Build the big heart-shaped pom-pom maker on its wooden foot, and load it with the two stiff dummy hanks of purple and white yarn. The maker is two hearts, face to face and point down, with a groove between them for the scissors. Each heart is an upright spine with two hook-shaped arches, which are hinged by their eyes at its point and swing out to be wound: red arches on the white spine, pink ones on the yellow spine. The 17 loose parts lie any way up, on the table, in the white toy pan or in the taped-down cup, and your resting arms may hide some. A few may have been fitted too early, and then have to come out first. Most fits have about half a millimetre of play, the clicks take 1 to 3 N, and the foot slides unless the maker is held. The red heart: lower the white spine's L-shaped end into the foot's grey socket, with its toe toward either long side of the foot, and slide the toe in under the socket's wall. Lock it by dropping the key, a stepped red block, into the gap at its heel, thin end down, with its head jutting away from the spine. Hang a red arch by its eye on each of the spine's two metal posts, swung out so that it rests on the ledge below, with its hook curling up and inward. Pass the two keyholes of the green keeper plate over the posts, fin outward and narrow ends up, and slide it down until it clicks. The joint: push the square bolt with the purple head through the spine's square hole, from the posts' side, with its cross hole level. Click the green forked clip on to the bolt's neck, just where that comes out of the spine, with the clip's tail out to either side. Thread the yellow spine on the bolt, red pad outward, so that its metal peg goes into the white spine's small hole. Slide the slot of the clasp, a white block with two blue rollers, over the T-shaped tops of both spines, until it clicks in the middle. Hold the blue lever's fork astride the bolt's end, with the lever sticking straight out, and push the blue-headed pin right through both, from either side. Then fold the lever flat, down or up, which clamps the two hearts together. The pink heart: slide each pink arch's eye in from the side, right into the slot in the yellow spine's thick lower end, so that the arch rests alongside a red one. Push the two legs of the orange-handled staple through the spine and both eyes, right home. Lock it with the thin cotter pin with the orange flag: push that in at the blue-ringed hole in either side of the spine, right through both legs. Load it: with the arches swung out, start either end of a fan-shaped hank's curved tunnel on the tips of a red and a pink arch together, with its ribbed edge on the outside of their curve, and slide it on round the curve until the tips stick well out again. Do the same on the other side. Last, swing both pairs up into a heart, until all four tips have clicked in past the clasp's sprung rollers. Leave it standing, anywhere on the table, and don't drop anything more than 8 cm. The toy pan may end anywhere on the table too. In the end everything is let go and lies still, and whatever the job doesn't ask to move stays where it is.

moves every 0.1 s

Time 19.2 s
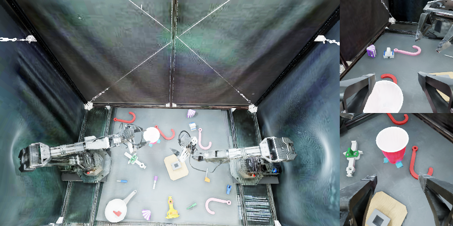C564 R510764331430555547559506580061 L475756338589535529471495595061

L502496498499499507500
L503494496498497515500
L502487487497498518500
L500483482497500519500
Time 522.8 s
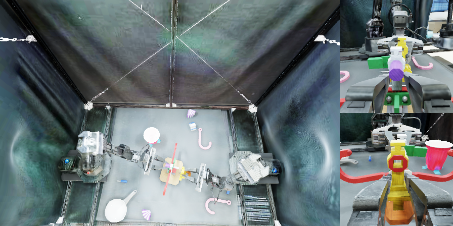C564 R521780294404499526526499596018 L503777301597502475525499597019

R498503508 L500500505
R497504509 L500500505
R497503508498499500490 L500500505
R497503506 L501499505
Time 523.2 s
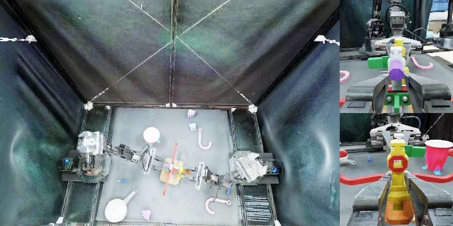C564 R520781296403499526526501597018 L503777301597502475525499597019

R499503505 L501500505
R501503502 L500500505
R501502502 L500500505
R501502502 L500500505
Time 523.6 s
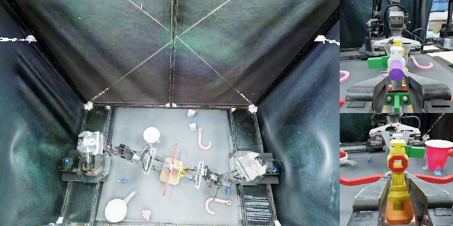C564 R519781297403499525525501597018 L503777301597502475525499597019

R501503502 L501499504
R501502502 L501500505
R502503502 L501499504
R502503502 L500500505
R502502502 L500500504
R502502502 L501500504
R502502502 L501500505
R502502502 L501499505
R502502502 L500500505
R502503503 L500500505
R502504503 L500500505
R502503504 L500500504
R502502503 L501499504
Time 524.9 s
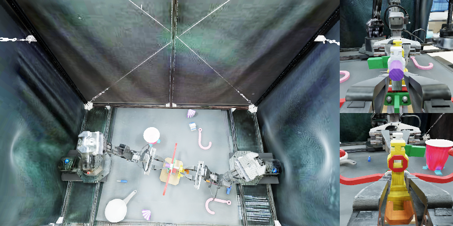C564 R519781297403499525525501597018 L503777301597502475525499597019

R502502503 L501500504
R502502503 L501500505
R502502503 L500500505
R502502502 L500500504
R502502502 L500500504
R502502502 L501500505
R502502502 L501499505
R502502502 L500500504
R502501502 L500500504
R502502502 L501499504
R502502502 L501500504
R502501502 L501499505
R502502502 L500500505
R500501503 L500500504
R498501504 L500500504
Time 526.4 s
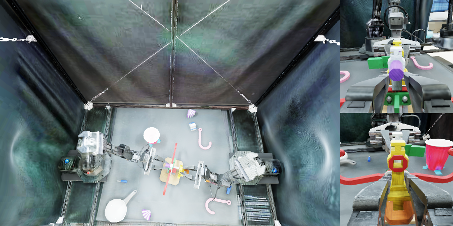C564 R519782297403499525525501597018 L503777301597502475525499597019

R496501505 L500499504
R494501504 L501500505
R497501502 L501500504
R499501501 L501499504
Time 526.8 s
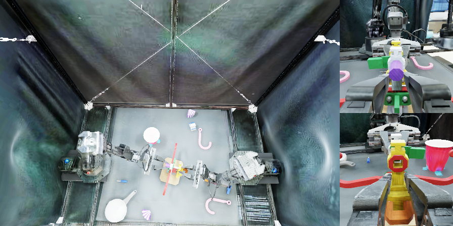C564 R518781298403499525525502597018 L503777301597502475525499597019

R500502501 L500500504
R500502501 L500500504
R500502502 L500500504
R500502502 L500500504
R501503501 L501500505
R501503502 L501499505
R501503501 L501499504
R501502501 L500500504
R501502501 L500500504
R501503501 L500500504
R501503502 L500500505
R501502501 L501500504
R498502503 L501500504
R496502504500501499490 L501499504
R496502503 L500500504
R495502504 L500500504
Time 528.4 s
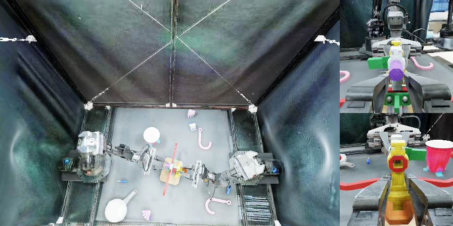C564 R516781298403499525525503597018 L503777301597502475525499597019

R494502504 L501500505
R495502504 L501499504
R496502504 L501500504
R497502503 L500501504
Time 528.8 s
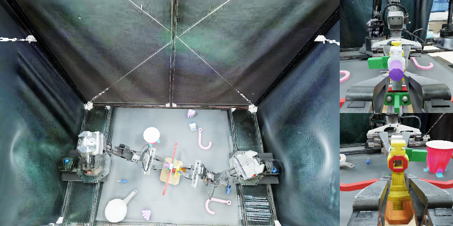C564 R515781299403499525525502597018 L503777301597502475525499597019

R498502503 L501500504
R498502503 L501500504
R498502503 L501500504
R498502503 L501500504
R498502503 L501500503
R498502503 L501500504
R498502503 L501500504
R498502502 L501500503
R498502503 L501500504
R498502503 L501500504
R498502502 L501500504
R498502502 L501501504
R498502503500502498490 L501500504
R498503505499503497490 L501500504
R499503504499502497490 L502500503
R499503504 L501500503
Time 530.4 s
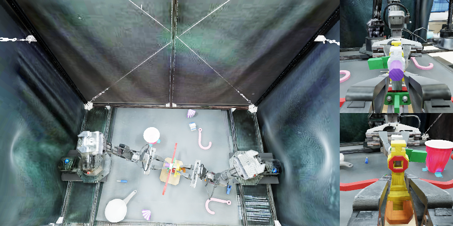C564 R515781299404500526526501596018 L503777301597502475525499597019

R499503503 L501500503
R499503504 L502499503
R499503504 L502500503
R499503504 L502500503
R499503504 L501501503
R499503504 L502500503
R499503504 L501501503
R499502504 L501501503
R499503504 L501501503
R499503503 L502499503
R499503503 L501500503
R501503503499500497490 L502500503
R502504501498499496490 L502500503
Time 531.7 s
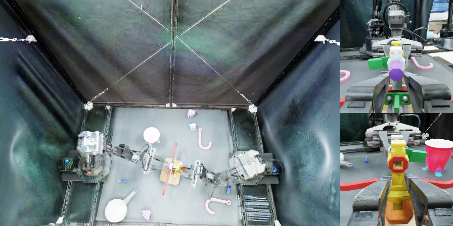C564 R515781299404502527527502596018 L503777301597502475525500597019

R504504501498499495490 L502500503
R505504500498498494490 L502500503
R505504500499499495490 L501500503
R504504501500499497490 L502500503
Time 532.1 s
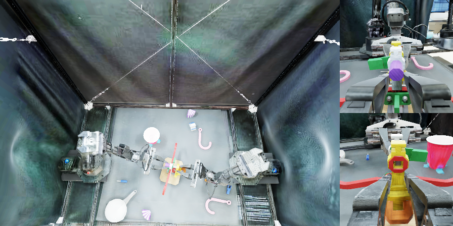C564 R515781299403506525526503597018 L503777301597502475525500597019

R504505501 L502500503
R504504500 L502500503
R504504501 L502500503
R504504501 L502500502
R504504501 L502500503
R504504500 L502500503
R504504500 L502500503
R504504500 L502500503
R504504501 L502500503
R504504501 L502500503
R504504501 L502500503
R504504501 L501501503
R504504501 L501501503
R502504502 L501501503
R500503503501501499490 L501500503
R499503503 L502499503
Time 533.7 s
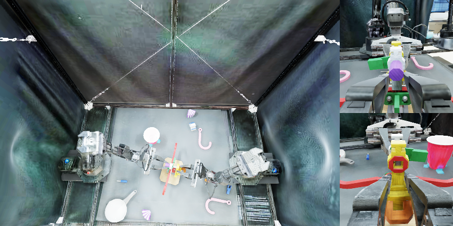C564 R515781299403506525525503597018 L503777301597502475525500597019

R497503503501501500490 L501501503
R498504503 L502500503
R499503503 L502500503
R500504503 L501500503
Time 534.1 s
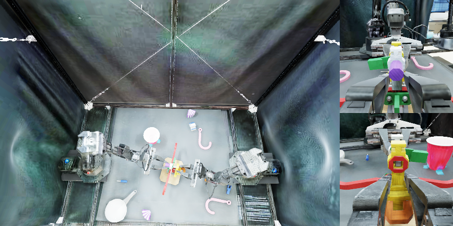C564 R514781299403505525525502597018 L503777301597502475525500597019

R499503503 L502500503
R499503503 L501501503
R500504503 L501501503
R500503503 L501501503
R500503502 L502499503
R500503502 L502500503
R500504502 L501501503
R500503503 L501501503
R500503502 L502500503
R500503502 L501501503
R497503503500502499490 L501501503
R494502504501502500490 L502500503
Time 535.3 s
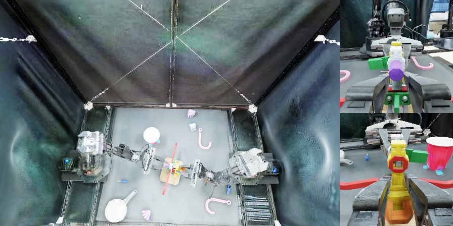C564 R514781299403505525526501597018 L503777301597502475525500597019

R492502503 L502500503
R490502504 L501501503
R489502505499502500490 L501501503
R487501506 L502500503
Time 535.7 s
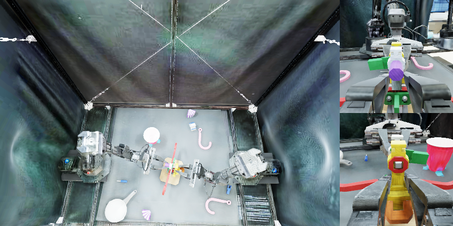C564 R513781299404504526526501597018 L503777301597502475525500597019

R488500506 L503499503
R490501505 L504500503
R491500506 L504501503
R491500506 L504501504
R491500506 L504501503
R491500506 L504500504
R491501506 L504500503
R491501506 L504501504
R491500506 L504500503
R491501506 L504501503
R491500506 L504501502
R491500506 L504501503
R491500506 L504501503
R491500505 L504501503
R494500505500502499490 L504501503
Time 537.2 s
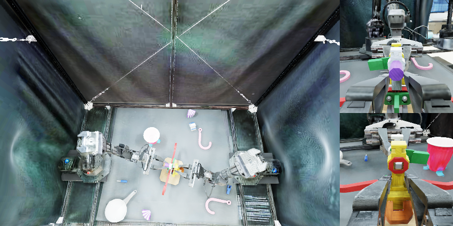C564 R512782299404505526526501596018 L502777301597502475525500597019

R496501504499502497490 L504501503
R499502502499502496490 L504500503
R501502501498501495490 L504500503
R504503500498501494490 L504500503
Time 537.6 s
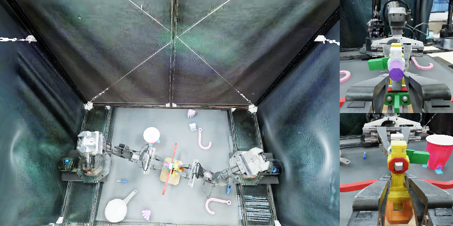C564 R512782300404509528528501596018 L503777301597502475525499597019

R506503499499500494490 L503500503
R505502498499500496490 L502501502
R504502498 L502500502
R503502499 L502500503
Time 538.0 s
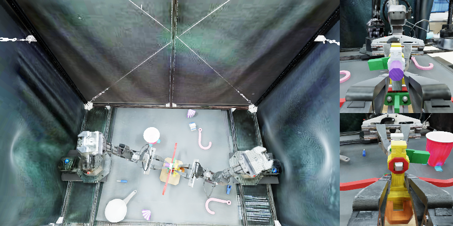C564 R512782300405513528528501596018 L503777301597502475525499597019

R504502499 L502500503
R503503499 L502500502
R503503499 L502501503
R503502499 L502501502
R503503499 L502500502
R503503499 L502500503
R503503499 L502501503
R503502499 L502501503
R503503499 L502501502
R503503499 L502500503
R501502500 L502500503
R499502501501500500490 L502500502
R498502502 L502500502
R496502502501500501490 L502500503
R494501502500501502490 L502500502
